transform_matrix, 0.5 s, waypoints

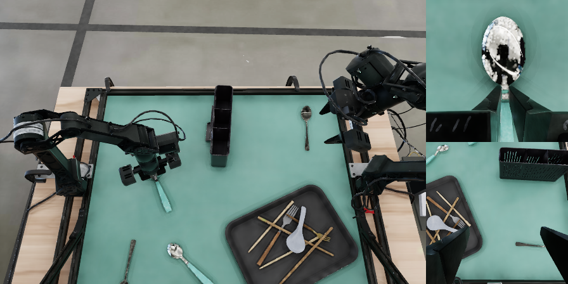R 78 -266 296, -1 53 -85, 100 0 -2, 80. L 37 216 16, -16 -5 -99, 37 -93 -1, 8. Camera -298 21 1016, 42 0 -91, 0 -100 -1
right matrix: 0.010 1.000 -0.014 0.078 0.848 -0.002 0.530 -0.266 0.530 -0.017 -0.848 0.296; gripper: 0.080
left matrix: 0.914 0.374 -0.158 0.037 0.371 -0.927 -0.051 0.216 -0.165 -0.012 -0.986 0.016; gripper: 0.008

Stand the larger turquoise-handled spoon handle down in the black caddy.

right matrix: 0.010 1.000 -0.015 0.078 0.848 -0.001 0.530 -0.266 0.530 -0.018 -0.848 0.296
left matrix: 0.914 0.374 -0.158 0.036 0.371 -0.927 -0.051 0.216 -0.165 -0.012 -0.986 0.045; gripper: 0.000
